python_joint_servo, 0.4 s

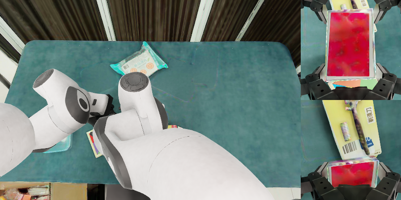R joints 58 15 -21 -131 17 142 72, 408 71 108, -9 5 -99, -99 6 9, 80. L joints -13 5 9 -146 -40 138 78, 414 164 104, -11 -41 -91, -99 6 9, 78. Camera 203 -8 849, 41 4 -91, 8 -100 -1
right.servo_j([1.011, 0.267, -0.367, -2.289, 0.302, 2.473, 1.261])
right.gripper.move(0.080)
left.servo_j([-0.220, 0.081, 0.165, -2.553, -0.696, 2.414, 1.354])
left.gripper.move(0.078)

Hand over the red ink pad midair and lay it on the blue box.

right.servo_j([1.010, 0.267, -0.366, -2.289, 0.300, 2.475, 1.260])
right.gripper.move(0.085)
left.servo_j([-0.220, 0.084, 0.167, -2.549, -0.692, 2.408, 1.348])
left.gripper.move(0.038)
